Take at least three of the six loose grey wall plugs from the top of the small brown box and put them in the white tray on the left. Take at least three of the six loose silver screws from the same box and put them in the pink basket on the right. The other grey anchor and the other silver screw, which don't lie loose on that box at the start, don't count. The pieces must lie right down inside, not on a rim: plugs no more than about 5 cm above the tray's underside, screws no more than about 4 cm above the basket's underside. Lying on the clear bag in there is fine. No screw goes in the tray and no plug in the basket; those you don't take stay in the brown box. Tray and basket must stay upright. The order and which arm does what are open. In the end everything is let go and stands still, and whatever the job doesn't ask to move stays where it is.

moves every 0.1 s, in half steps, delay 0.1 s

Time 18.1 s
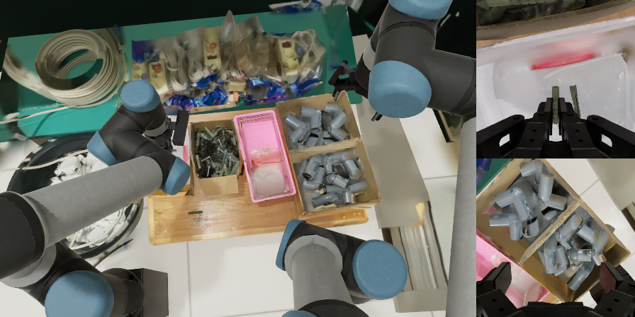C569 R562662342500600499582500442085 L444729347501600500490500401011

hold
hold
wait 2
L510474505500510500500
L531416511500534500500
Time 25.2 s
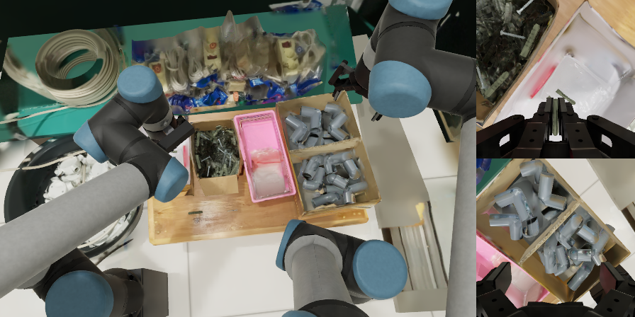C569 R562662342500600499582500442085 L451707339501600500426501432006

L498504497
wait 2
L497516499
L489550498
L480588494
L470610486
L467604481
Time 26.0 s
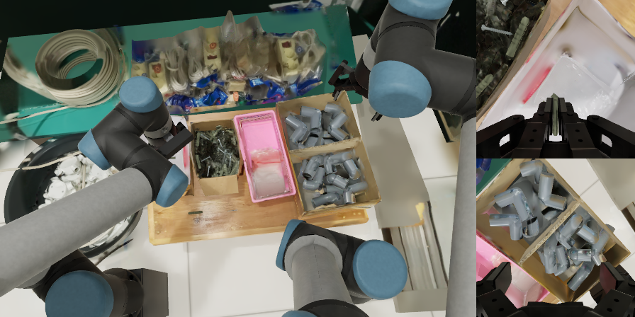C569 R562662342500600499582500442085 L449717339501600500426501432006

L472572482
L485534491
L496510498
hold
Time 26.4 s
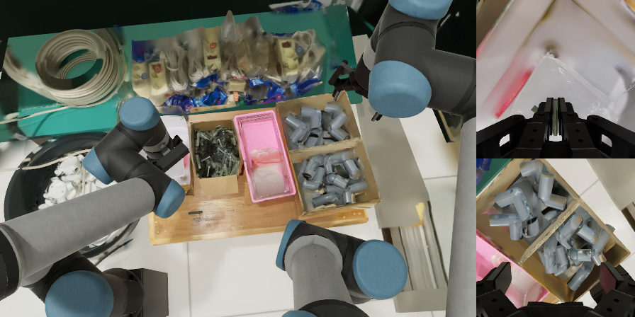C569 R562662342500600499582500442085 L445728336501600500426500432006

hold
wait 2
L500500500500500500514
L500498500500500500507
L500498500500500500507
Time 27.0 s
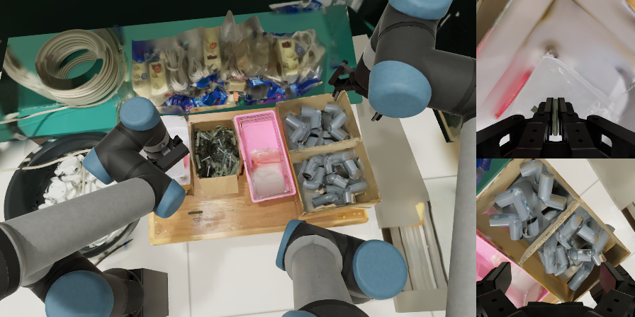C569 R562662342500600499582500442085 L445729336500600500426500432011

hold
hold
hold
L505488504
L515458509
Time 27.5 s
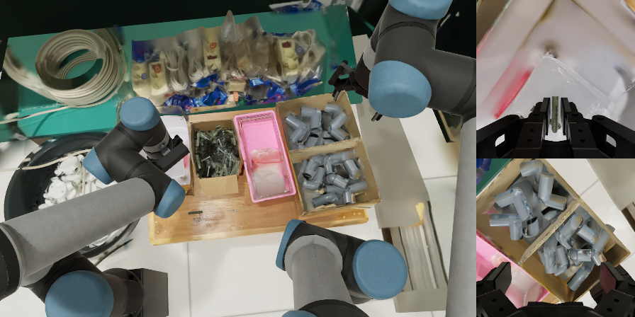C569 R562662342500600499582500442085 L445729336500600500426500432013

L530420514
L537390514
L533390507
L523418502
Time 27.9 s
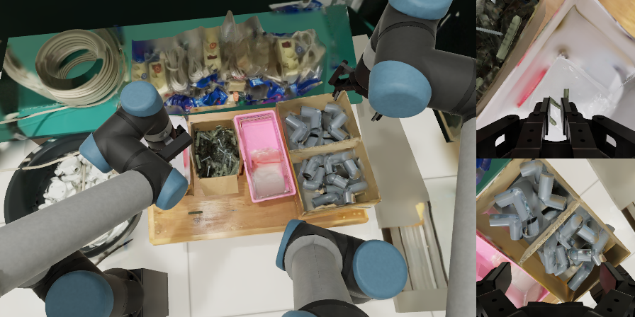C569 R562662342500600499582500442085 L450715338500600500426500432013

L512460500
L506488501
L503498501
hold
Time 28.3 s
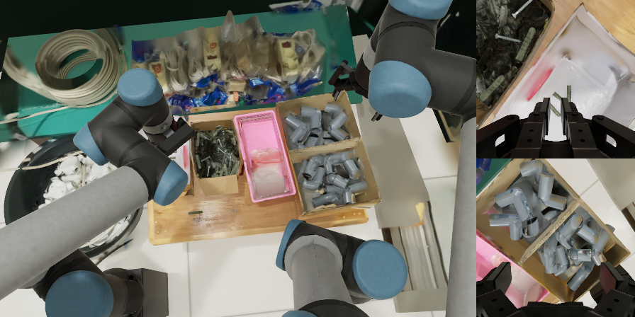C569 R562662342500600499582500442085 L451707338500600500426500432013

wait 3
L538496516500512500500
L624494547500538500500
L703498566500560500500
L694506552500556500500
L605506523501530502500
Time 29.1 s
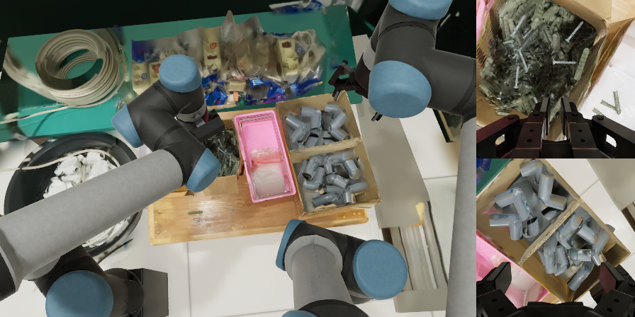C569 R562662342500600499582500442085 L475706346501600500412501452013

L529504505499510503500
hold
hold
hold
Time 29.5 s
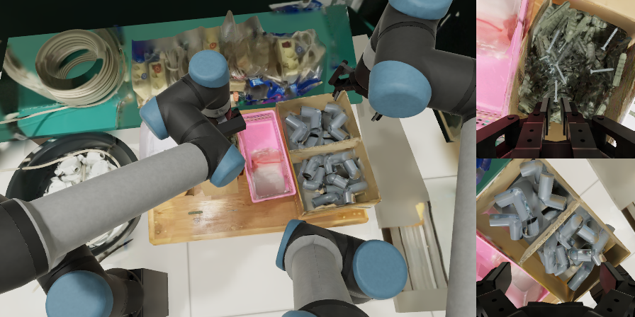C569 R562662342500600499582500442085 L484707348500600500408500460013

hold
L500514500
L499526498
L497534499
L497534499
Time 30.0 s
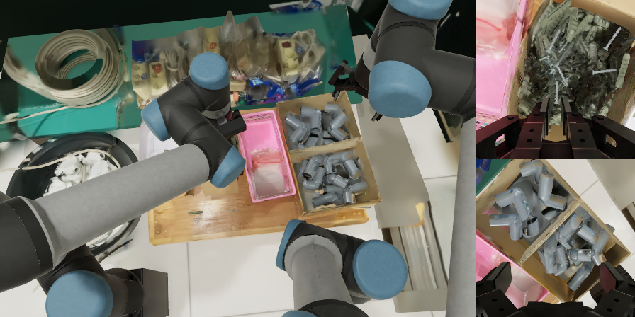C569 R562662342500600499582500442085 L484709348500600500408500460013

L497532499500502500500
L496530498
L496526498
L496518498
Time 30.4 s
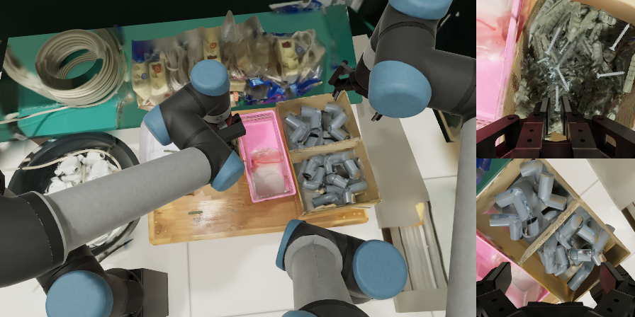C569 R562662342500600499582500442085 L484714348500600500408500461013

L496510498
L496506498
L497504499
L497504499
hold
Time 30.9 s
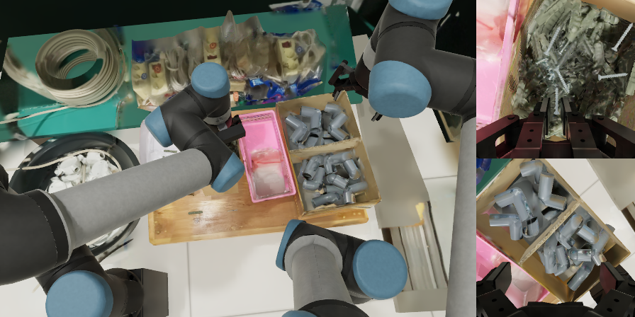C569 R562662342500600499582500442085 L484716348500600500408500461013

hold
hold
L499500498500500500487
L499500498500498500487
L500500500500498500489
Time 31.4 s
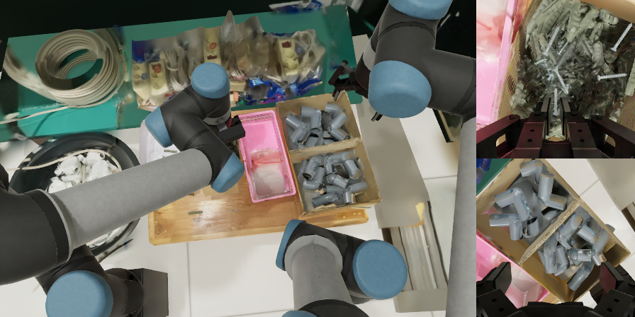C569 R562662342500600499582500442085 L483716348500600500408500461007

hold
hold
hold
L500488500
L500476500
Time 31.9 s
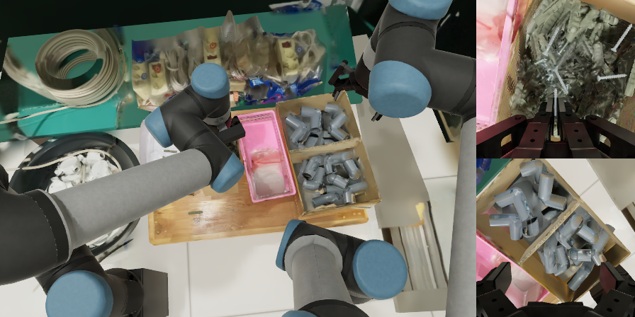C569 R562662342500600499582500442085 L483716348500600500408500460004

L500466500
L501464502
L502462503
L502462503
